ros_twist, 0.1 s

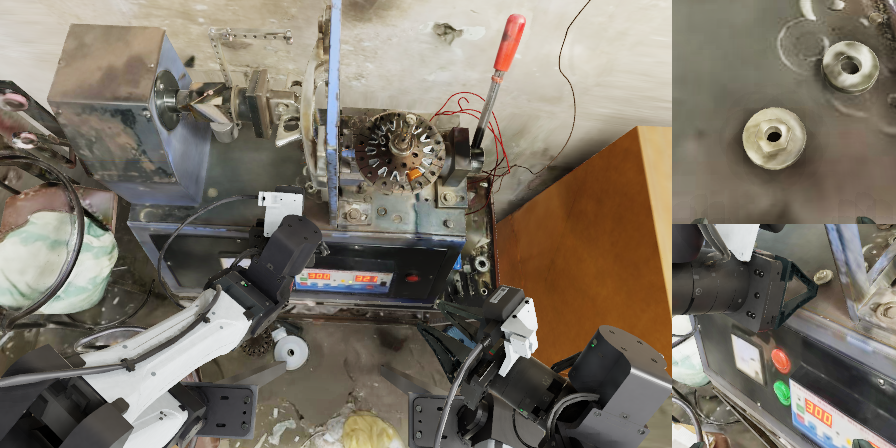R 147 -126 197, 57 72 -40, 66 -69 -31, 40. L 315 89 33, 73 -1 -68, -2 -100 0, 42. Camera 117 -1 710, 28 1 -96, 5 -100 0

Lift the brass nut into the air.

right_twist: {linear: {x: -0.005, y: 0.004, z: 0.000}, angular: {x: 0.00, y: 0.00, z: 0.00}}
right_gripper: {position: 0.039}
left_twist: {linear: {x: 0.000, y: 0.000, z: 0.000}, angular: {x: 0.00, y: 0.00, z: 0.00}}
left_gripper: {position: 0.042}
